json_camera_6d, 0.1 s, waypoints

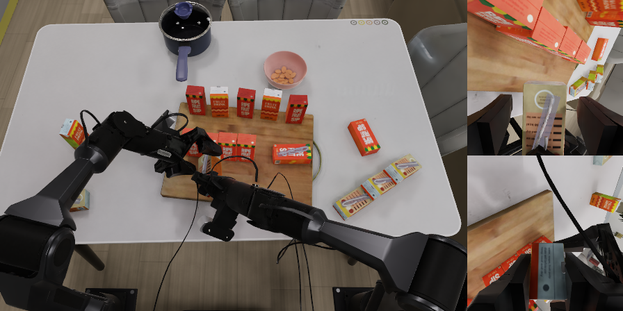R -54 63 756, -50 -13 85, -75 -43 -50, 28. L -70 10 782, 68 25 68, 69 -53 -49, 71. Camera 863, 0 -43 -90
{"right": {"position": [-0.054, 0.063, 0.756], "rotation": [-0.434, 0.893, -0.123, -0.747, -0.433, -0.504], "gripper": 0.028}, "left": {"position": [-0.070, 0.010, 0.782], "rotation": [-0.236, -0.811, 0.535, 0.690, -0.528, -0.495], "gripper": 0.071}}

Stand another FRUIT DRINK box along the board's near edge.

{"right": {"position": [-0.062, 0.050, 0.748], "rotation": [-0.627, 0.704, -0.333, -0.568, -0.706, -0.423], "gripper": 0.023}, "left": {"position": [-0.123, -0.001, 0.772], "rotation": [-0.207, -0.920, 0.334, 0.767, -0.364, -0.528], "gripper": 0.072}}
